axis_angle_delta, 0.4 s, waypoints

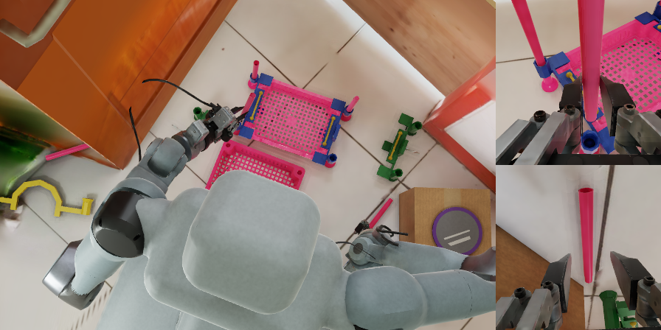R 216 -290 74, 33 -10 -94, 29 96 0, 37. L 378 155 165, 73 -40 -55, -49 -87 -3, 15. Camera 1 -3 1792, 15 6 -99, 37 -93 0

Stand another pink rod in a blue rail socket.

right position: 0.0 0.0 0.0; rotation: 0.85 -0.52 -0.02 0.1; gripper: 3.7
left position: -2.1 1.2 -1.3; rotation: -0.49 -0.87 0.05 11.4; gripper: 0.0
